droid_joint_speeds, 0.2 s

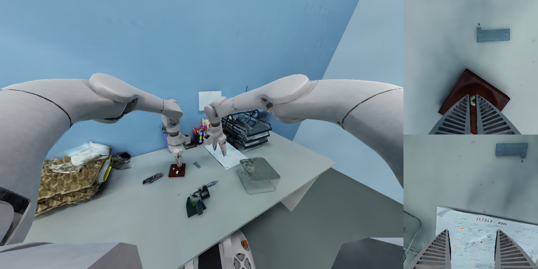R joints 31 -5 -128 -55 19 -5 68, 504 -100 98, 16 -19 -97, 77 64 0, 79. L joints -33 16 133 -61 -84 57 -35, 436 179 46, 0 0 -100, -79 -61 0, 8. Base. Camera -120 26 603, 86 0 -50, -1 -100 -1

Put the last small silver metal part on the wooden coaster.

[0.00, 0.00, 0.00, 0.00, 0.00, 0.00, 0.00, 0.34, 0.08, -0.09, 0.01, 0.17, 0.05, -0.03, -0.09, 0.98, 0.000, 0.000, 0.00]
